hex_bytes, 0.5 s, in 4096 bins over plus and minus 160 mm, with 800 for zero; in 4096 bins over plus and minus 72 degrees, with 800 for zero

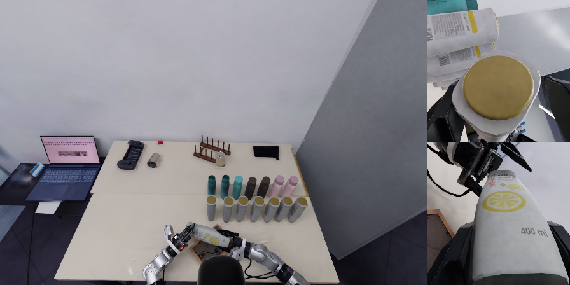R 34 861 289, -94 2 33, 20 -77 61, 51. L -66 850 326, 69 -26 67, -10 -96 -27, 63. Camera 1009, 1 72 69, 100 -2 0

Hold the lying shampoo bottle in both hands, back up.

8017FD7FD80A7F8580D1D7F47997F08007FE807015
